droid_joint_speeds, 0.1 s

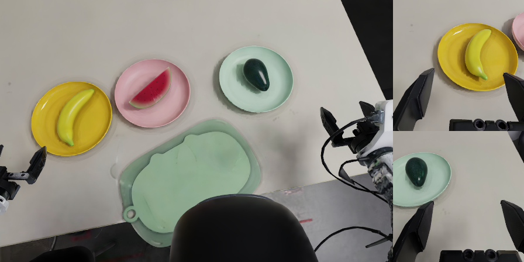R joints -9 -60 -35 -21 66 49 2, 316 -284 128, 91 10 -40, 11 -99 0, 80. L joints 6 58 54 -9 -50 48 -32, 260 367 128, 87 -7 -50, -8 -100 0, 82. Camera 124 28 636, 30 -1 -95, -5 -100 0

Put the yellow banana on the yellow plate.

[0.00, 0.00, 0.00, 0.00, 0.00, 0.00, 0.00, 0.03, -0.01, 0.00, -0.02, 0.00, 0.00, 0.00, 0.02, 0.00]
